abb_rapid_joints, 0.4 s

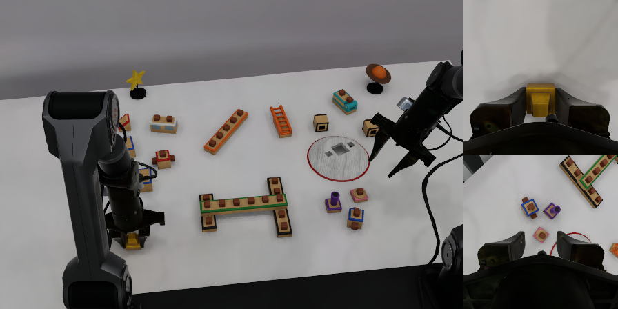R joints -9 100 -54 29 57 20, 279 -249 148, -4 40 -92, 71 66 25, 43. L joints -8 114 -36 8 17 -15, 240 282 15, 0 0 -100, 2 100 0, 31. Camera -489 151 1047, 68 -7 -73, -11 -99 0
T_ROB_R: MoveAbsJ [-9.2,100.3,-53.6,28.9,56.6,19.9], vmax, fine, tool0;
T_ROB_R: g_MoveTo 43.5;
T_ROB_L: MoveAbsJ [-8.3,114.0,-36.0,8.3,16.6,-14.6], vmax, fine, tool0;
T_ROB_L: g_MoveTo 30.8;

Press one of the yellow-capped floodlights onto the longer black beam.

T_ROB_R: g_MoveTo 43.9;
T_ROB_L: MoveAbsJ [-9.2,107.6,-37.1,5.9,24.1,-13.1], vmax, fine, tool0;
T_ROB_L: g_MoveTo 0.0;
